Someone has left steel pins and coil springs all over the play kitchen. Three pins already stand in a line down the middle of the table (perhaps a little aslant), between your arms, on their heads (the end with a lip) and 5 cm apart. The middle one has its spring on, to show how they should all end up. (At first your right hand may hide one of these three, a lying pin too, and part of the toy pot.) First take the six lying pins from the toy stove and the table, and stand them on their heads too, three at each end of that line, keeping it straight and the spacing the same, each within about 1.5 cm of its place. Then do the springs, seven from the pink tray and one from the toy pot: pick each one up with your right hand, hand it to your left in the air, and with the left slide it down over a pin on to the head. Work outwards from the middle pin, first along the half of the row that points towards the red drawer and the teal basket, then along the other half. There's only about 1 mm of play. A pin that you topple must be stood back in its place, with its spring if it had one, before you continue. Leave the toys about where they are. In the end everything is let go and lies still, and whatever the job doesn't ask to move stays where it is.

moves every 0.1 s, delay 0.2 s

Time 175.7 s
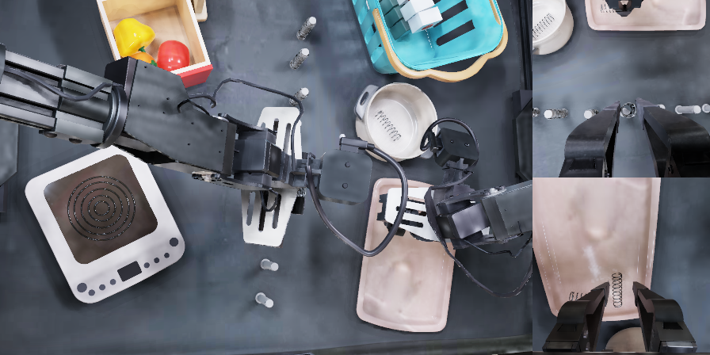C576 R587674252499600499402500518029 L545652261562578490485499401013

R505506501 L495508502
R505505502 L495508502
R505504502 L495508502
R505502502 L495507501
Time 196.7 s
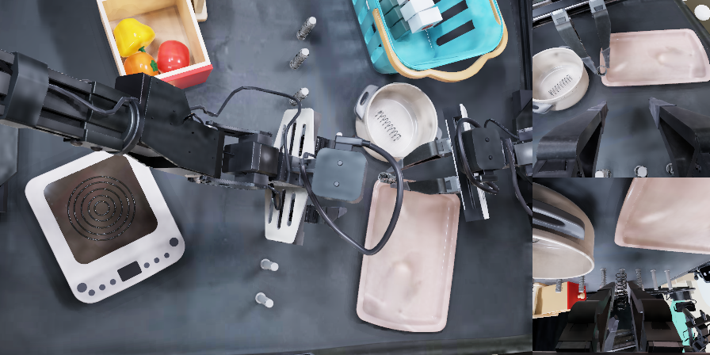C576 R577660268424563486514494401014 L560648263588547491487506401040

R487497510503501505490 L519493515502496489500
R486493508502501505490 L516495513502496491500
R487491506501501504490 L512496509502497493500
R489492505500501504490 L510497506501498495500
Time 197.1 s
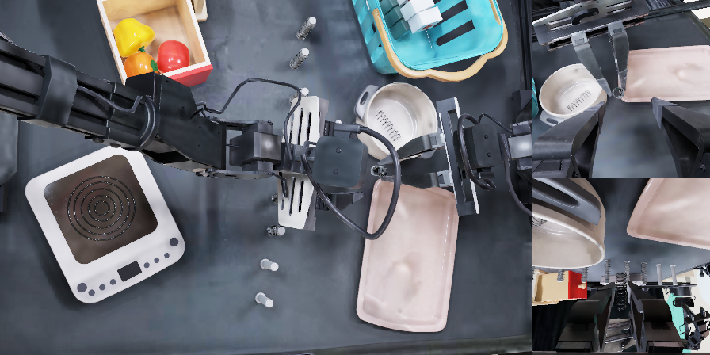C576 R574658270420558487515499401014 L565648268592538497492511401044

R490492504500501503490 L509497505501499496500
R492495504 L508495505501499497500
R493494504 L506493504
R493494504 L505492504
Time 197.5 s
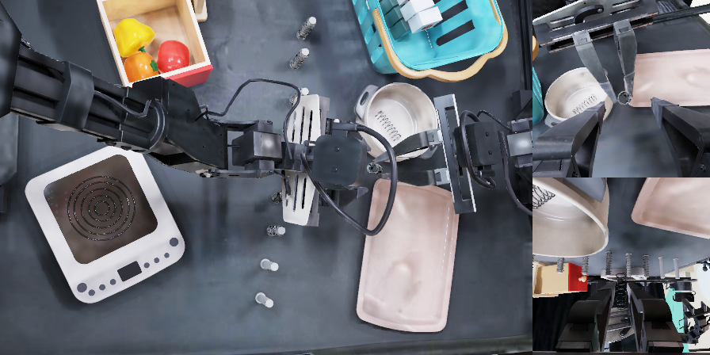C576 R571656270418556487515500401014 L566649269594535498493513401044

R492492504 L505493503
R492491504 L505493503
R494494504 L505493503
R495496504 L504493502
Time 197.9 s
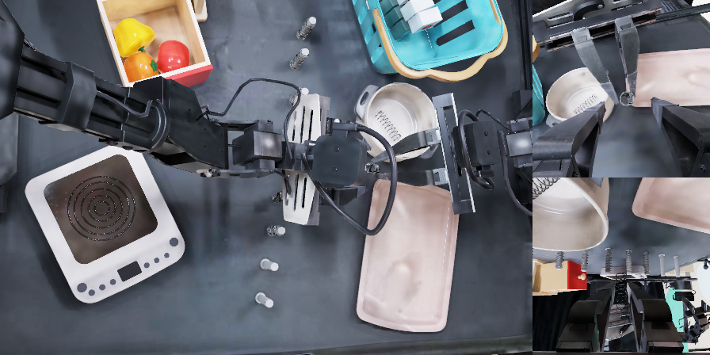C576 R570654270418556487516500401014 L567649269594535499493514401044

R496497504 L502496501
R496498504 L502497501
R496497504 L501498501
R497498504
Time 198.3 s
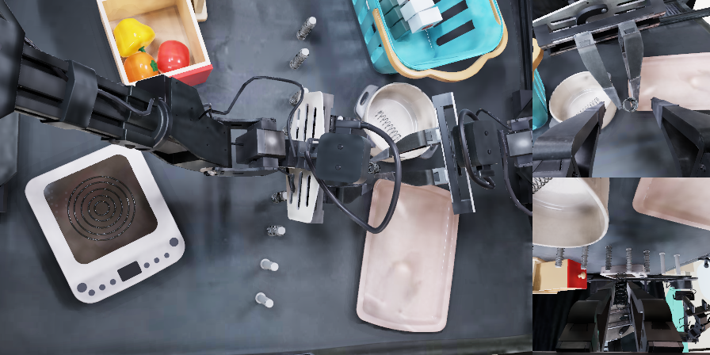C576 R569654270418556487516500401014 L567648270594534499494514401044

R498499503
R498500502
hold
hold
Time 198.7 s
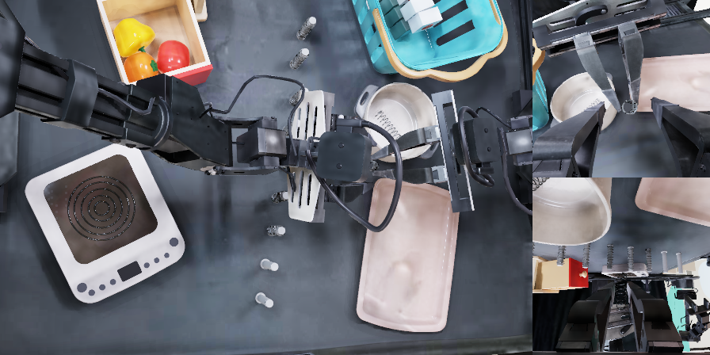C576 R569653271418555488514500401014 L568648270594534499494514401044

hold
hold
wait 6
L500500499500500500460
L500500500500500500460
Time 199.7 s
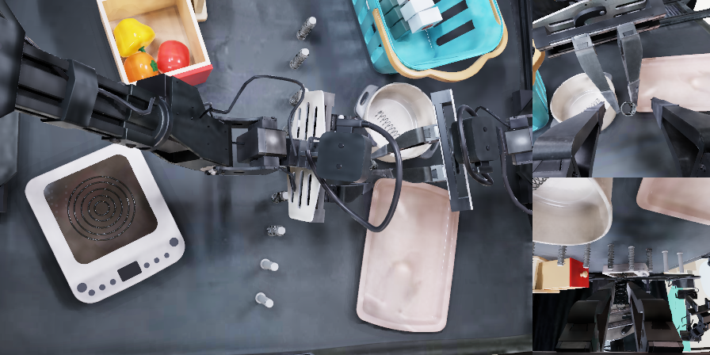C576 R568653271418555488514499401014 L568648270594534499494514401044

L499500499500500500470
L500500499500500500487
L500500499499500500487
L500500499499500500488
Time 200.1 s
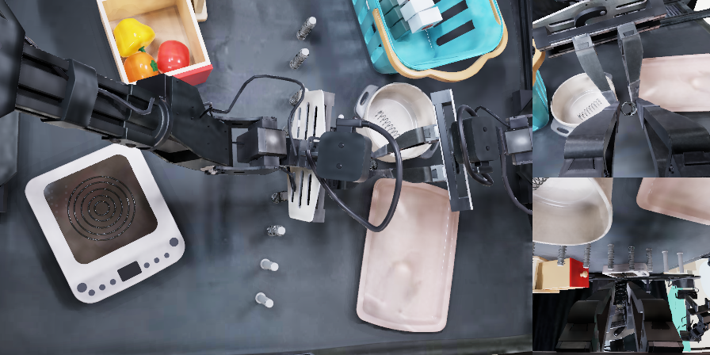C576 R568653271418555488514499401014 L568648270594534499494514401014

R500499499500500500514
R501500500500500500511
R500500500500500500508
hold
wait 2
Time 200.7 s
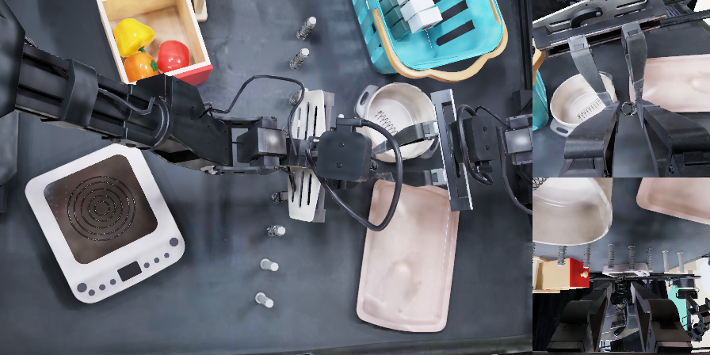C576 R568653271418555488514499401024 L568648270594534499495513401014

R502499500504497500500 L493500496499502505490
R504498500508495499500 L487500493498503509490
R506496501512492498500 L478499482498505514490
R507494500514490497500 L472500474498507517490
R505495500510493498500 L477502476498506514490
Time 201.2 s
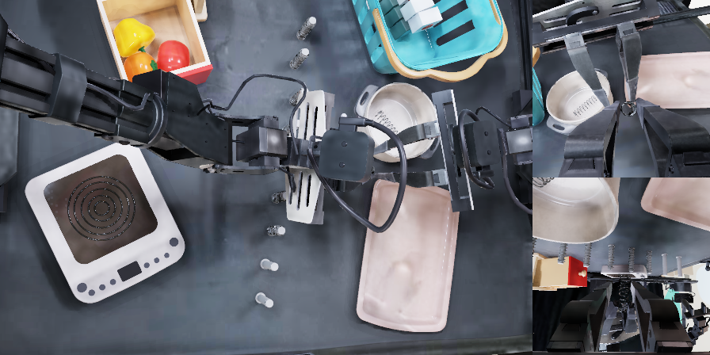C576 R570653271419557488519507402024 L565646268591541496491510401014

R505496500510493498500 L478502473500507514490
R505495500511492498500 L476502470500507515490
R504494500512491498500 L477498467500508514490
R505495501512491498500 L478496465501509513490
